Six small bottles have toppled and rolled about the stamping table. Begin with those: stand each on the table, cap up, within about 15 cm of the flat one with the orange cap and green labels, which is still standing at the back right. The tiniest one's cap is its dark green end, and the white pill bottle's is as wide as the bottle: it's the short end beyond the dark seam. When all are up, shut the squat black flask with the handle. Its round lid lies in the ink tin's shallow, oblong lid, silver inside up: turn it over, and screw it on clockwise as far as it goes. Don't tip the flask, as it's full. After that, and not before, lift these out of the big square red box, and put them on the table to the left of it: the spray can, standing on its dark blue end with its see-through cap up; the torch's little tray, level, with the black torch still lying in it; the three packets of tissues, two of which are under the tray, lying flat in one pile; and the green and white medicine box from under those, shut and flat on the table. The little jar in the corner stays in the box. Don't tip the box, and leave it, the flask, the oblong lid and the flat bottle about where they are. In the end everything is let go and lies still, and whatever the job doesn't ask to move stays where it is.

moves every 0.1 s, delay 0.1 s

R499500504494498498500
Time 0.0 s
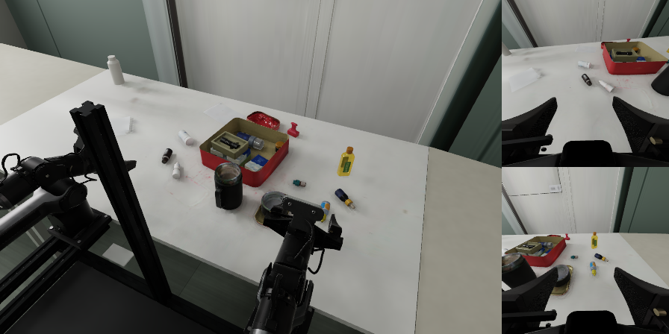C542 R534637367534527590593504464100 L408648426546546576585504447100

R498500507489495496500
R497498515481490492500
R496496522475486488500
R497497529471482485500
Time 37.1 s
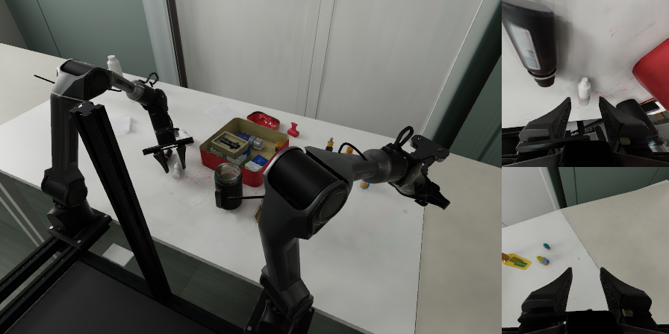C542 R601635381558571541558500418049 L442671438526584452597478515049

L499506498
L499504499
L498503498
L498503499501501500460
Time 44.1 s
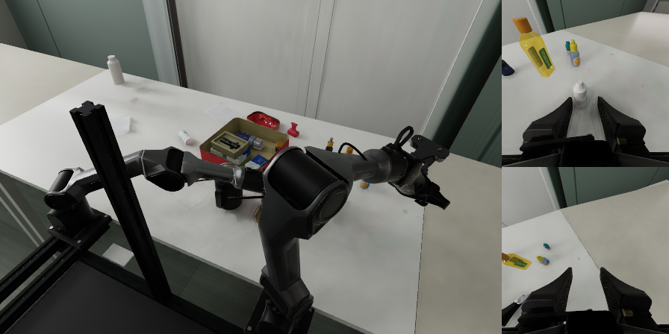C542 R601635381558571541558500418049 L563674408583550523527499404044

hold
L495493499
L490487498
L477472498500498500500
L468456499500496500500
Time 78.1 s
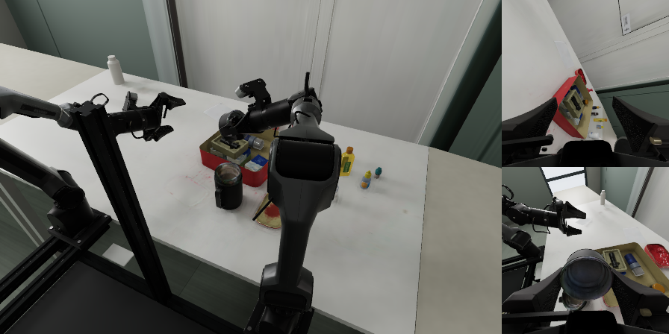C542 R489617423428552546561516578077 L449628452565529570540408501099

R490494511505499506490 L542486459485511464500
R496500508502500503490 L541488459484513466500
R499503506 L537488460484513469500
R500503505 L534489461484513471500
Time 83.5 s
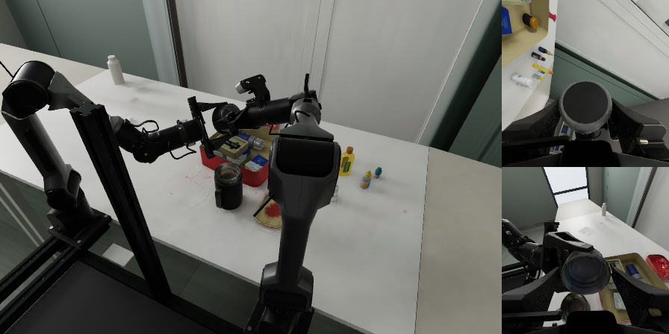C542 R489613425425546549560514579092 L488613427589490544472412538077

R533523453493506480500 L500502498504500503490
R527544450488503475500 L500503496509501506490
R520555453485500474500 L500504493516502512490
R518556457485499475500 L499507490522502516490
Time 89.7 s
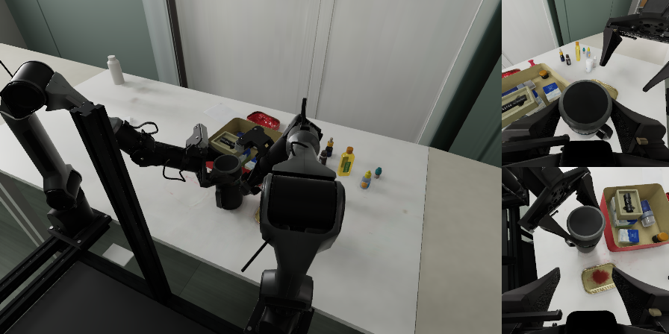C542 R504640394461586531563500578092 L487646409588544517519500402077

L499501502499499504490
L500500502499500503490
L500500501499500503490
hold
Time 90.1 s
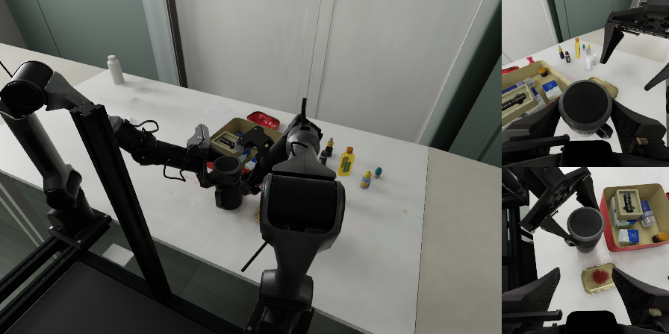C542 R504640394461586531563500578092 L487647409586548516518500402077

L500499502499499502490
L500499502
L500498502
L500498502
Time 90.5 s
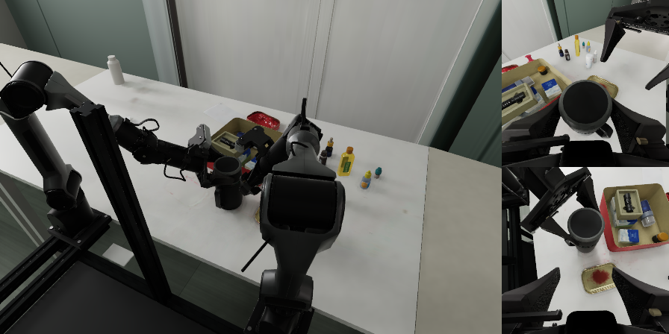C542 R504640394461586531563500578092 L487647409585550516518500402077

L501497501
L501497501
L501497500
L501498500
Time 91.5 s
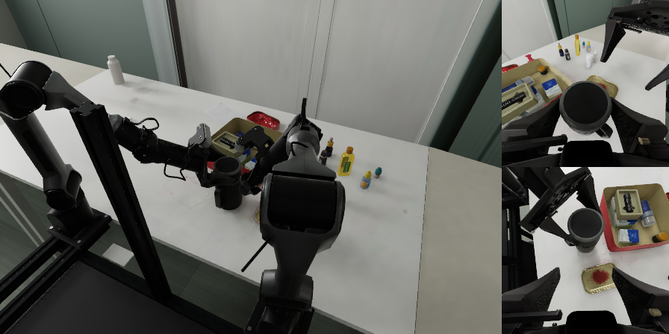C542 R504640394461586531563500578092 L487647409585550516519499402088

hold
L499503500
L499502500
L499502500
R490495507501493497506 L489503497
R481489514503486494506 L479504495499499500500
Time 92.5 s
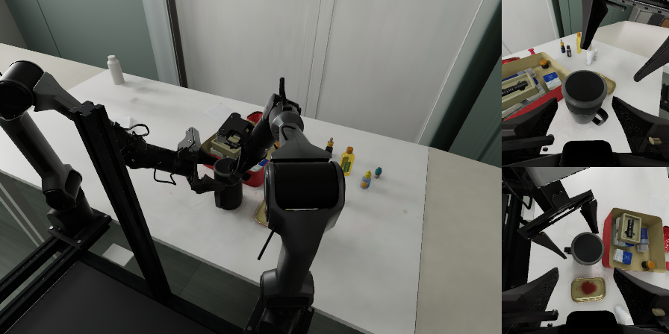C542 R493633404464589528538486591098 L480649407586548517523494403098

R476499517498480488500 L493519492498490495500
R484507512494485490500 L493523493500489497500
R492512505493491494500 L494524496502488498500
R497513501493494496500 L494525498504487499500
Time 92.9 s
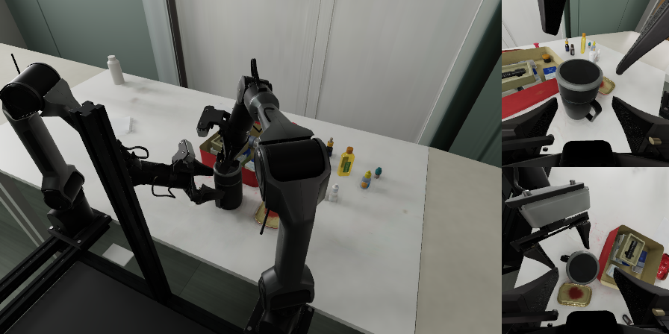C542 R485633410470593520516485597098 L479654403586544525533489406098

R499509499495497498500 L494525500506487499500
R499505499497497499500 L495525502507487500500
R499502499 L497524505508488499500
L501523506508488499500
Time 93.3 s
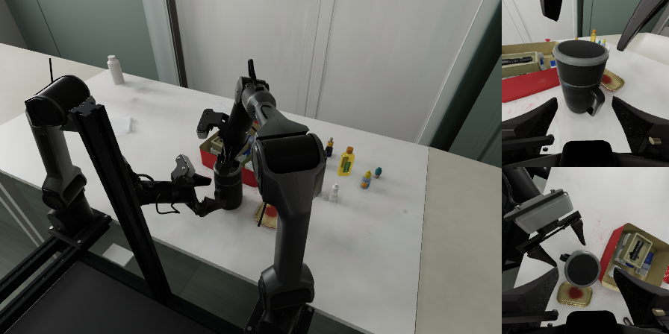C542 R485635410472595516514488598098 L478662402582541539545493411098

L508521510507490498500
L513521513506492498500
L515518513504496499500
L515515513
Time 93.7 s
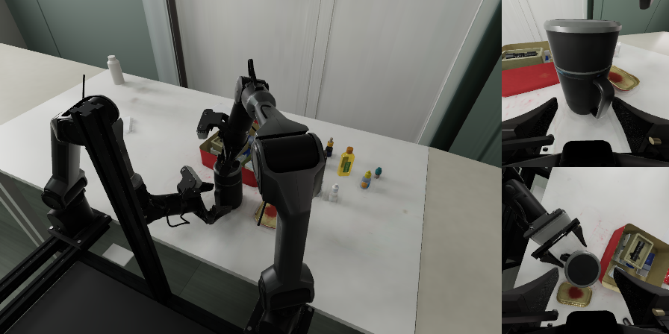C542 R485635410472595515513488599098 L481669405578537550554499416098

L512511511
L510508508
L506505504
L502504502
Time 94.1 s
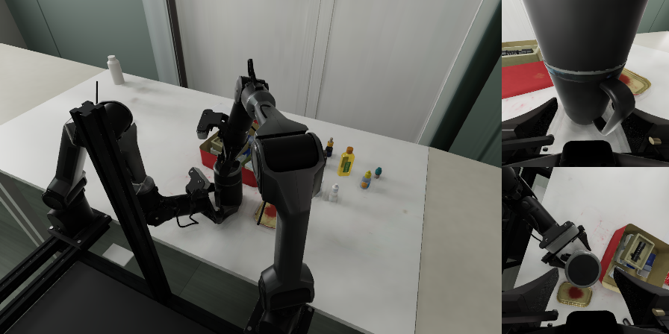C542 R485635410472595514512489599098 L485673408578537551555499417098

L500503501501500500467
L499503501501500500467
L500502501501500500482
L500502501501500500488
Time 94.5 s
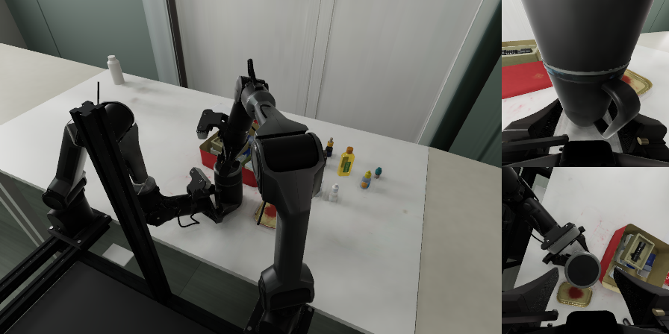C542 R485635410472595514512489599098 L485673408578536551555499417078

L500502500501501500487
L500502500501500500487
L499502500
L499502500
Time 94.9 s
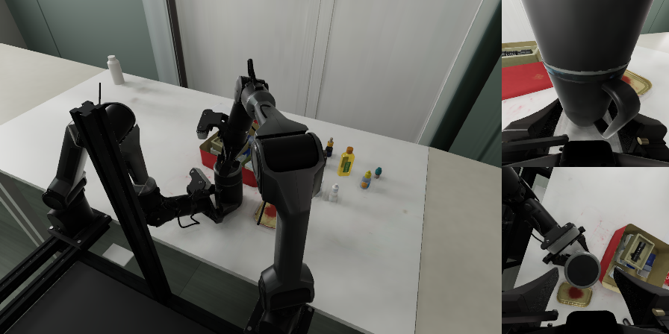C542 R485635410472595514512489599098 L486673409578535551555499416079

L499502500
L499502500
L499502500
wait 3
R500508499498500499500
R500516497495499499500
R500523497493499498500
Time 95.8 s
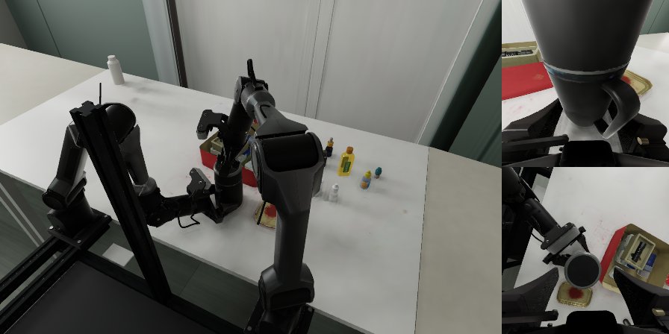C542 R485636410472595513512490599098 L486673409578535551555500416079

R501528496492498498500
R501527496493498498500
R501524497494498499500
R501518498496499499500
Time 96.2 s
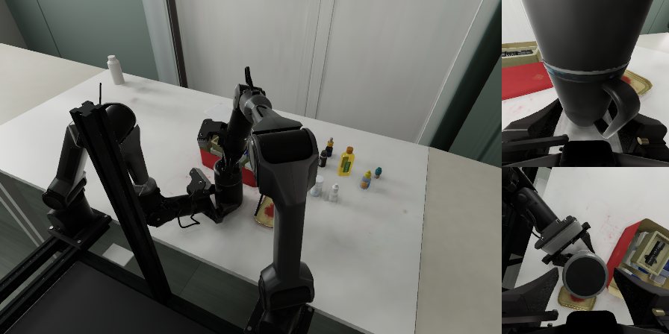C542 R485644409474596505509497600098 L486673409578535551555500416079

R501514498
R500509498
R500506499
R500504500
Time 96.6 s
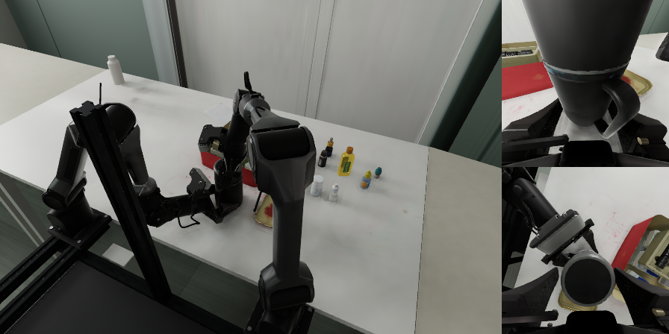C542 R485647409474597502508500600098 L486673409578535551555500416079

R500504500
R500504499500501500463
R500503499500501500463
R500501500500500501477
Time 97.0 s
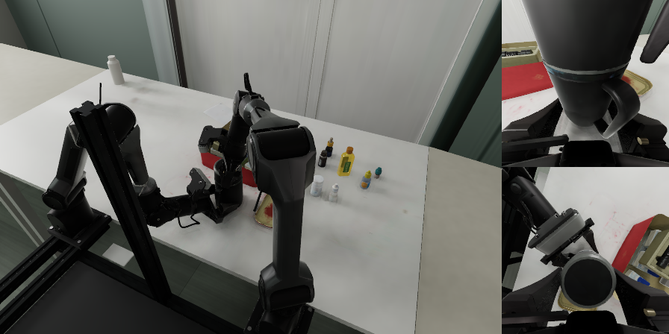C542 R485648409474597503509500600081 L486673409578535551555500416079

R500501498499500500483
R500501498499500500483
R500501498499500500483
R500501498
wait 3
R500501500499513501490
R500501500499525501490
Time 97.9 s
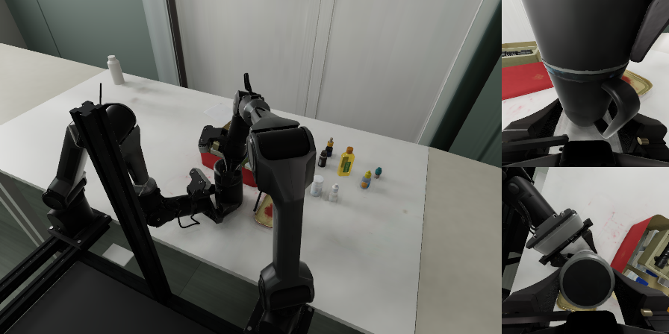C542 R485648409474597503510499600079 L486673409578535551555499417079

R500501500499534501490
R500501500499536500490
R500501500499536500490
R501501500499536500490
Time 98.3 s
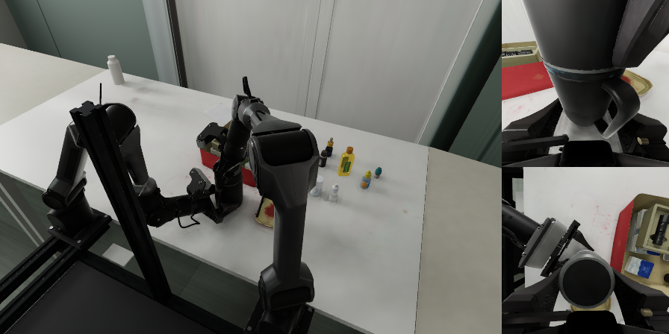C542 R485648410476596512543500590079 L486673409578535551555499417079

R501501500499537500490
R501501499499537500490
R501501499500537500490
R501501499500537500490
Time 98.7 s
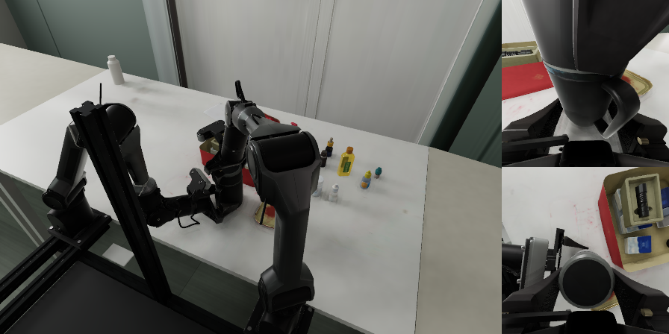C542 R485648410483596520576500565079 L486673409578535551555500417079

R501501499499537500490
R501501499499537500490
R501501499499538500490
R501501499499539501490
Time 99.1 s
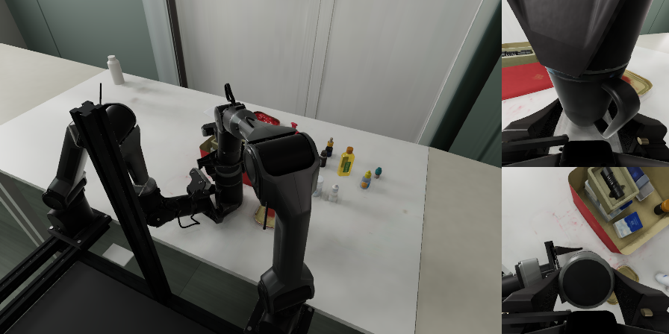C542 R485648410492596525595500531079 L486673409578535551555499416079

R501501499499540501490
R502501500499549504490
R502502503500544506490
R502502504500534506483 L499501502497498499490
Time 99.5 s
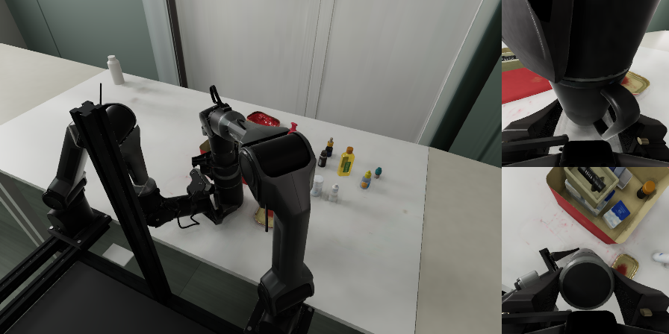C542 R485647409504596527599494508077 L486672408580534550552503415079

R501502503500525506484 L499501502497498499490
R501502503500524507485 L499501503497498499490
R501502503500524507490 L499501503497498499490
R501502503500524507490 L499501503497498499490
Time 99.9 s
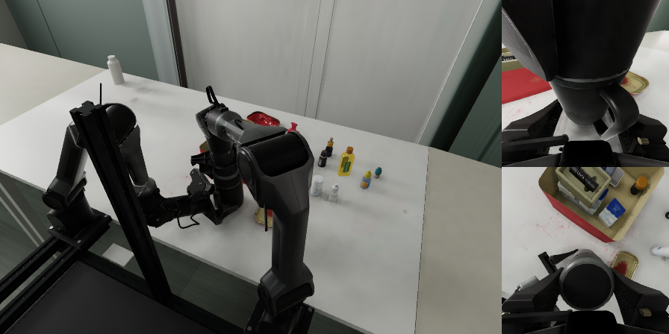C542 R485647409506596527600493503077 L486672408580534550552503415079

R501502503500523507490 L499501503497497499490
R501502503500522507490 L498501503497497499490
R501502503501522507490 L498501503497497499490
R501502503501522507490 L499501503497497499490
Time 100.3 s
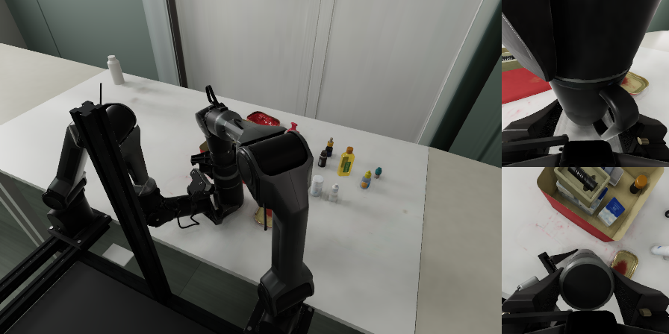C542 R485648409506596527600493502077 L486672408580534550552502415079

R501502503501522507490 L498501503497497499490
R501502503501522507490 L498501502497497499490
R501502503501522507490 L498501502497497499490
R501501503500509507490 L499501502497497499490
R500500503500496507490 L499501503497497499490
R500501503500497506490 L498501503497497499490
R499501502501498504490 L498500502497498499490
R497500500502507503490 L498500502
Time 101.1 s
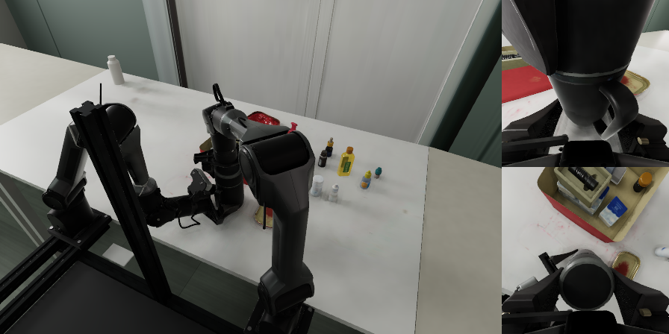C542 R486648410502597525600497504077 L486673408579535550553502415079

R497500500502516502490 L498500502
R498500499501525502490 L498499501
R499500499501533503490
R500500500501531505490
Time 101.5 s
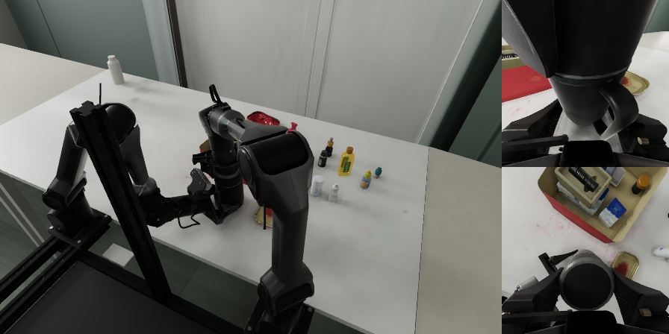C542 R485648410505596526600494503077 L486673408579535550553501415079

R501500501501530507490 L499500502
R502500502501528508490 L499501503
R502501502501527508490 L499501503
R502500503502527508490 L499501503
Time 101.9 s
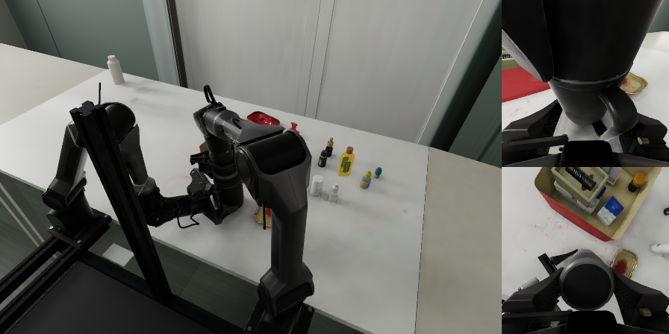C542 R485648409508596526600492499077 L486672407580535549552501415079

R502500503502526508490 L499501503
R502500503502525508490 L499501503
R502501503502525507490 L499501503
R502500503502524507490 L499501503
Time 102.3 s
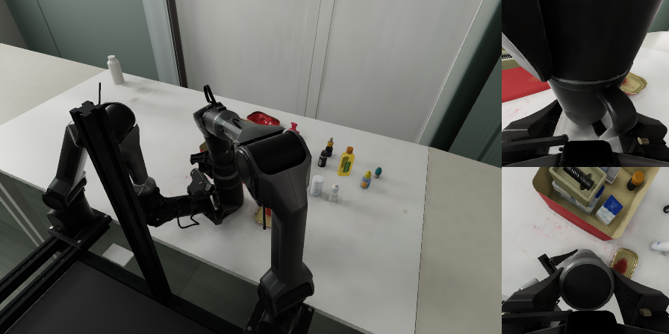C542 R485648409508596526600492497077 L486673407580535549552501414079

R501500503502524507490 L499500503
R501500503502524507490 L499500503
R501500503502523507490 L499501503
R501500503502523507490 L499501504
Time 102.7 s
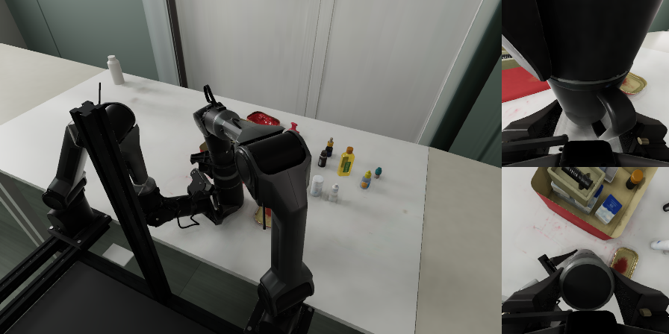C542 R485648409508596525600493496077 L486673407580535549552501414079

R501500504502513507490 L499500503
R501500504501503507490 L499500503
R500500504502503506490 L499501503499498500522
R499500503502504505490 L499500503500498499522
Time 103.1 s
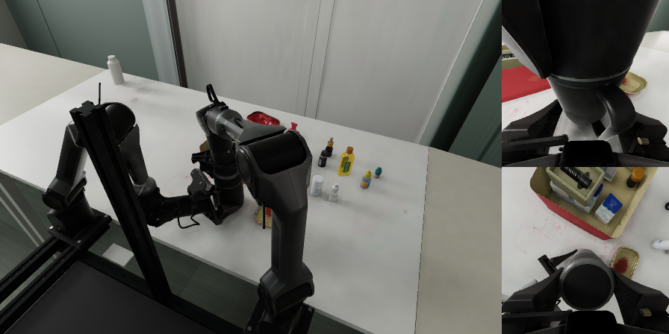C542 R486648409506597524600496493077 L486673407579536549553499415082

R497500501502500502490 L500497501504501500514
R495499499502493499490 L506491496509506500500
R495499498502491499490 L506491496509507501500
R495499499502491499490 L506491496508506501500
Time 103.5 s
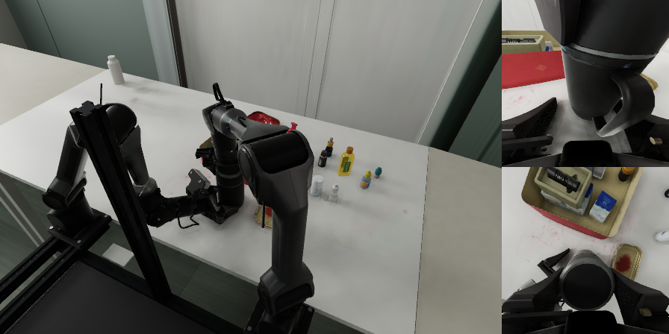C542 R487648410504597525599500483077 L484675409576539553559495419100

R495499499501491498490 L496486490505505500500
R495500499501493498490 L486481484503504500500
R497500499501495499490 L482479481501503499500
R498500499501497499490 L481479480
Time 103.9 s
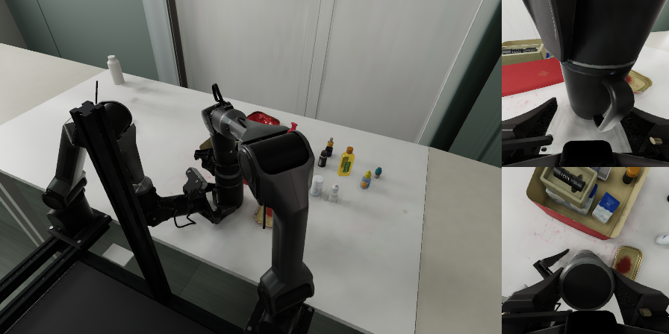C542 R486648410503597526599500488077 L482672408577537552556500417100

R498500500500498499521 L488485486
R499500500500499500521 L495491492
R500499500500499500514 L499495495
R502496502 L501496495
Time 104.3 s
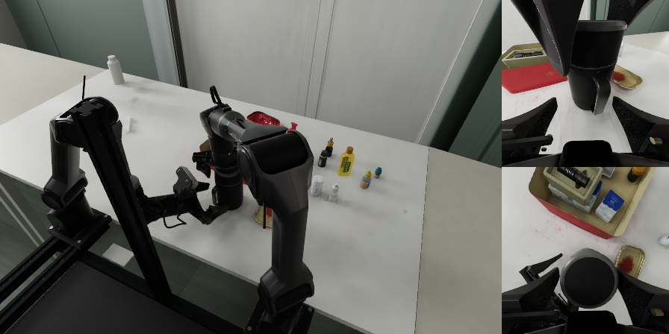C542 R485649409503597525600500490096 L478669405577537552556500417100

R503495503 L501496495
R503495502 L501496495
R502496502 L501497496
R501496502 L501498498
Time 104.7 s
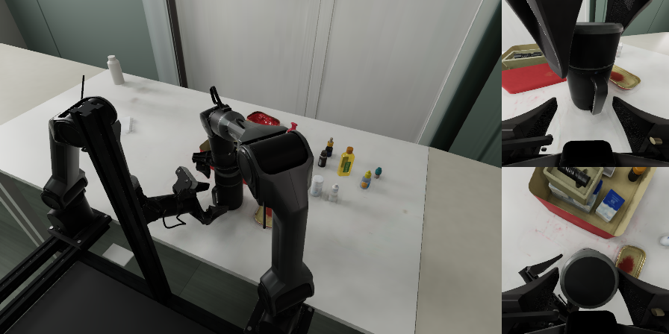C542 R485649409503597525600500491096 L478668404578536551555500416100

R501496501
R501497501
R502498500
R502498500
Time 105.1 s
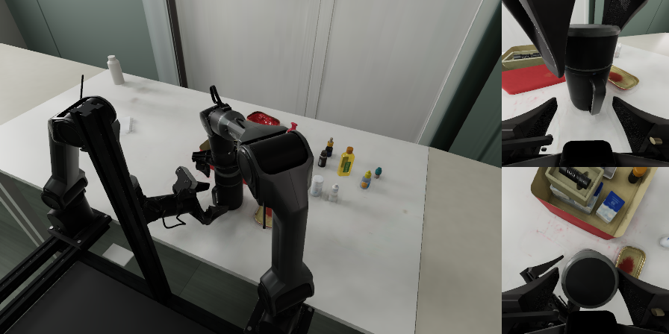C542 R485649409502597525600500491096 L478668404578536551555499416100

hold
hold
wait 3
R500487499 L499492495497501501500
R500474498 L498485491494503502500
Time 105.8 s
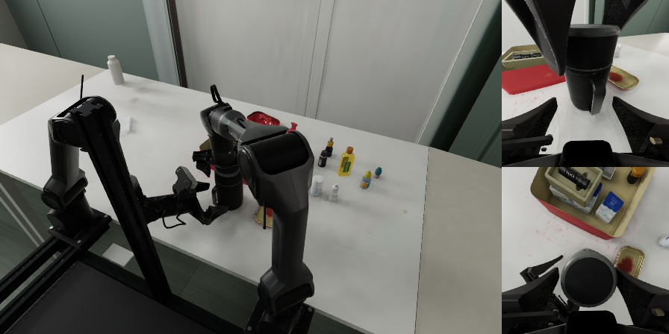C542 R485648410502597526600500491096 L478667403578536551555499416100

R510460491503501502500 L494475487489506505500
R521452484505501504500 L491469486486509507500
R540464476507503505500 L490464494486511508500
R553478470508505505500 L491462503488513509500
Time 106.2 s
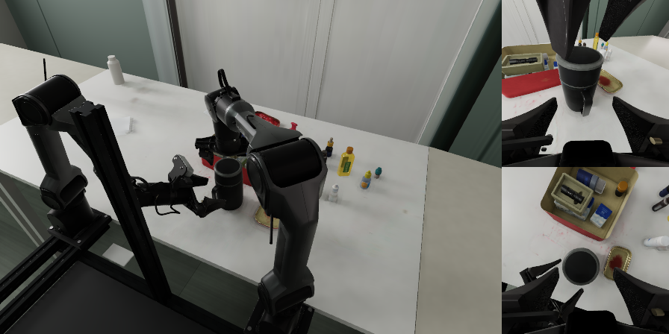C542 R490634407501595531599502490096 L477656399581543540549490413100

R561494464508507503500 L493463512492514509500
R562500465510507501500 L498462516495515509500
R561502466513509499500 L504463523499517510500
R561502467514510497500 L506464528502518511500
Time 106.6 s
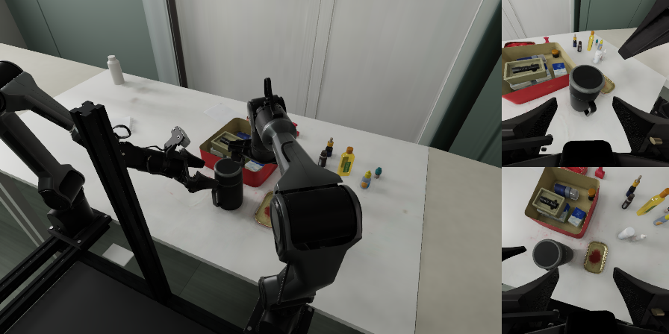C542 R512629395502591540598506481096 L474643405580554526539484409100

R558503468514512495500 L507472538506520514500
R554503470514512493500 L507478545509522517500
R545503475512512493500 L507488554512526521500
R539503479510511493500 L507498558512529523500
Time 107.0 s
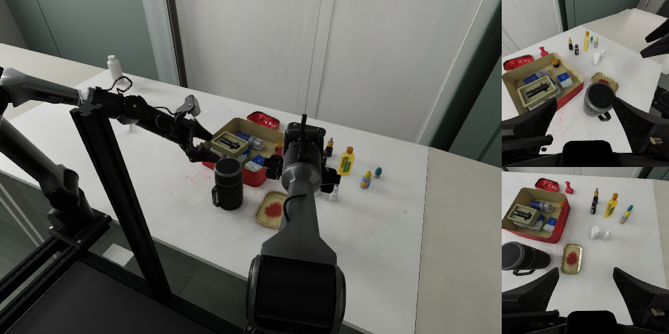C542 R533629382515584552595503468096 L477632419576564513522494403100

R529502485508508494500 L505506560512531524500
R521502490507506495500 L503511558512531523500
R511502496504503497500 L501515556511531521500
R504502500503502499500 L500517554510530520500
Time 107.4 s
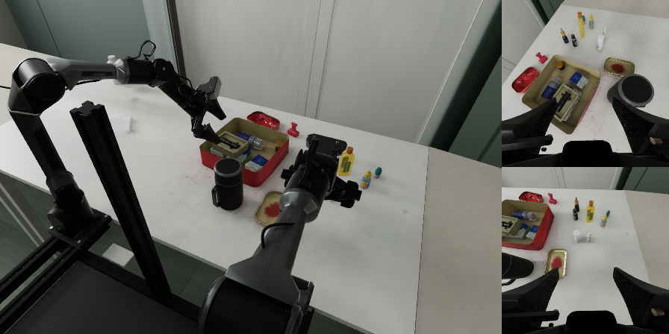C542 R543629376527578557591499459096 L480633440561579501488510401100

R500502503 L499520549509528518500
R500502503 L498522545508526516500
R499503503 L497525535505522514500
R499503503 L497528528502519512500
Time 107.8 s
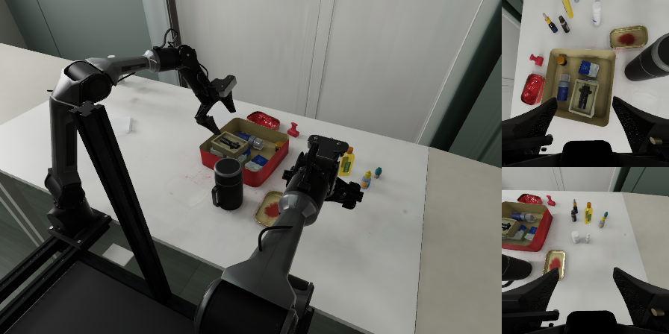C542 R543629376528577557591499458096 L482638457545589494456516412100

R499502502 L497528515499512509500
L497526506498507507500
L497517501498503504500
L497508501499501503500
